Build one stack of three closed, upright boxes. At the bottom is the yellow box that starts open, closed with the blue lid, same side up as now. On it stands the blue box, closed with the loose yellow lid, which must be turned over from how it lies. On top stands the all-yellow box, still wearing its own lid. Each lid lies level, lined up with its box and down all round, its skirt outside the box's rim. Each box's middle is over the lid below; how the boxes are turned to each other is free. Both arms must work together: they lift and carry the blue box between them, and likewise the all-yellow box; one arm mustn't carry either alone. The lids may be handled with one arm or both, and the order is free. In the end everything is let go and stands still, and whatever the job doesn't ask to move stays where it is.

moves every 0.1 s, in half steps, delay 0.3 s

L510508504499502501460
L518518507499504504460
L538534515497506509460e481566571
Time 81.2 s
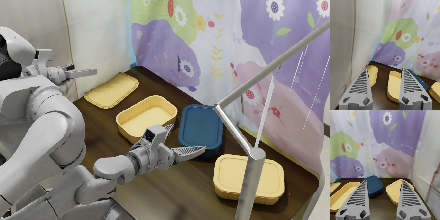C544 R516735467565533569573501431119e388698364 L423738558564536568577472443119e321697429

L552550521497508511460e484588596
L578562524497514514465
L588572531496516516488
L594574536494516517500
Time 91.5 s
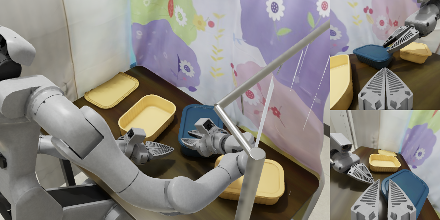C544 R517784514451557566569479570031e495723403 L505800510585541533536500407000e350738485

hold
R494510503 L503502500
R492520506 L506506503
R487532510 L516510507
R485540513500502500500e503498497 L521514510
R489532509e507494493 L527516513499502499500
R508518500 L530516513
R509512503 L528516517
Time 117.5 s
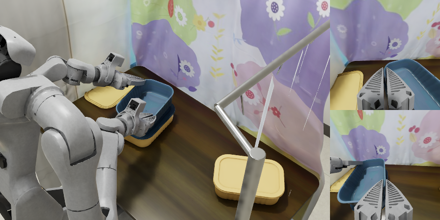C544 R486776532541554574584509446007e442738387 L475777586568554548562491422008e339730511

R499514499e480498500 L499514499
R496512499 L499512499
R499508499 L499508499
L499504499
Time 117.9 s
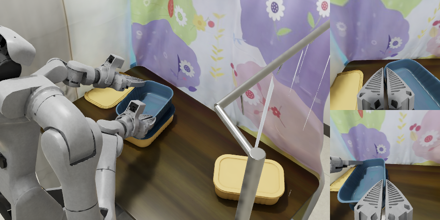C544 R486779532541553574584509446007e441738386 L475779586569554549562491422008e339730510

L497504500
L497504500
L499504499
hold
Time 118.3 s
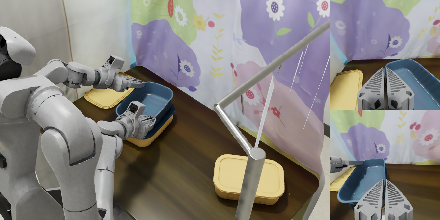C544 R486779532541553574584509446007e440738386 L475780586569554549562491422008e339730510

hold
hold
R500502500500500500522 L499502499499500501522
R500502500500500500522 L499502499499500501522
R500502500500500500518 L499500499500500500518
L501498501
R503498500
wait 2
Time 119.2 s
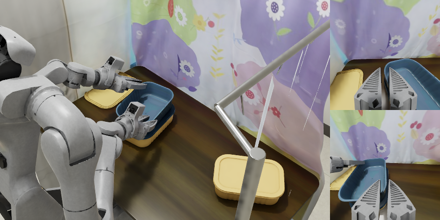C544 R485780532541554574584509447027e440738386 L475781586568555548562491422028e339730510

R503490500 L500492500
R503482500 L500484500
R501464499 L500462500
R503450500 L500446503
R507454501503496506496 L493458499500500500494
